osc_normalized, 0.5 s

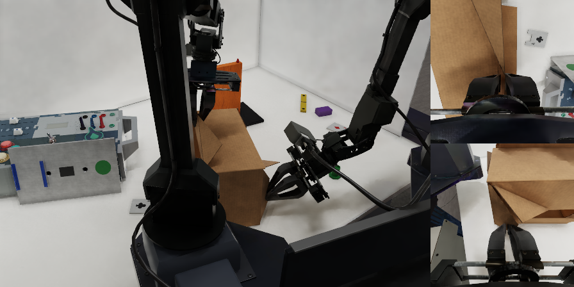R 115 66 53, 19 79 -58, 97 -24 0, 0. L 246 181 187, 0 12 -99, 25 96 11, 3. Camera -395 415 586, 76 -33 -56, -39 -92 0

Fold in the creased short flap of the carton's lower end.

[-0.035, -0.084, 0.058, 0.000, 0.000, 0.000, 1.00, 0.000, 0.001, 0.000, 0.000, 0.000, 0.000, 1.00]
